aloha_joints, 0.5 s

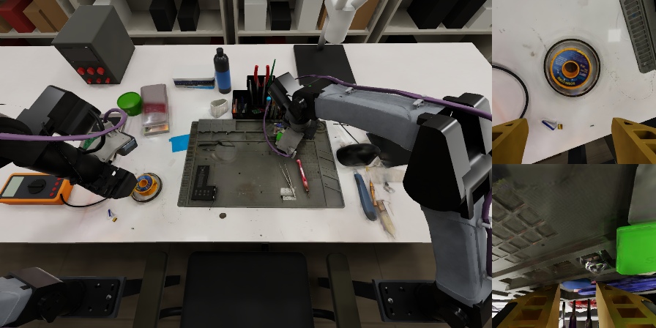R joints 35 138 111 -50 26 -118, 466 -168 14, 42 -24 -87, 50 86 0, 25. L joints -22 79 60 -62 0 3, 241 303 113, 16 -6 -99, -42 -91 -1, 63. Camera 61 -3 542, 46 2 -89, 1 -100 -1
[-0.382, 1.376, 1.050, -1.076, 0.004, 0.049, 0.67, 0.604, 2.409, 1.942, -0.865, 0.458, -2.066, 0.27]

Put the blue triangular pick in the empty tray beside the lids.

[-0.385, 1.378, 1.067, -1.102, -0.001, 0.048, 0.67, 0.614, 2.431, 1.937, -0.904, 0.439, -2.061, 0.27]
